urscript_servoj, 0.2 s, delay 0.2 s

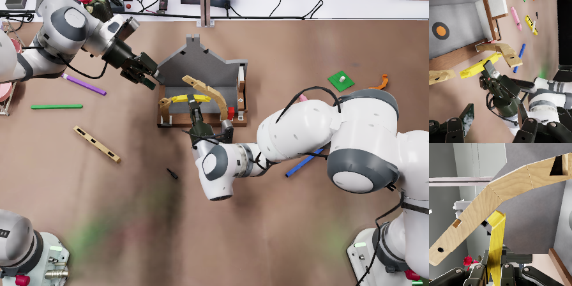R joints 60 38 6 -113 -127 105 -117, 460 58 175, 96 26 0, 0 -2 -100, 16. L joints -12 6 -11 -120 -57 114 29, 449 154 285, -27 -74 -62, -22 -58 78, 60. Camera -188 0 1147, 45 -2 -89, -1 -100 1
servoj([1.0547, 0.6662, 0.1130, -1.9707, -2.2201, 1.8273, -2.0405]) # right
rq_move(208) # right
servoj([-0.2073, 0.1063, -0.1873, -2.0984, -0.9931, 1.9868, 0.5118]) # left
rq_move(81) # left

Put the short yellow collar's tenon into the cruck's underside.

servoj([1.0476, 0.6861, 0.1066, -1.9420, -2.2376, 1.8364, -2.0365]) # right
rq_move(254) # right
rq_move(80) # left
